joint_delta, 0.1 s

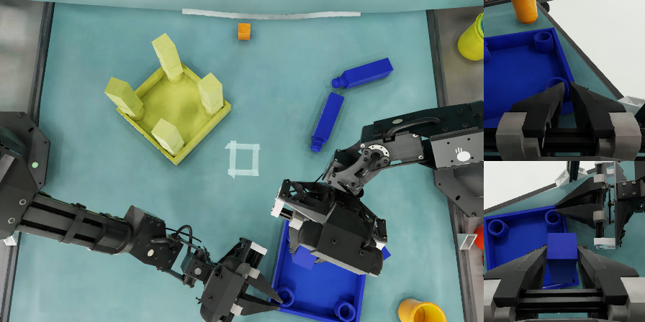R joints 6 1 32 51 47 -94, -155 -97 142, -60 26 -75, 39 92 1, 30. L joints -24 36 22 3 -40 -1, -245 -55 42, -42 -84 -33, -89 45 -1, 5. Camera -131 7 668, 21 -1 -98, 0 -100 1

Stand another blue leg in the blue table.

R499515499507492492487 L499511503498508501499
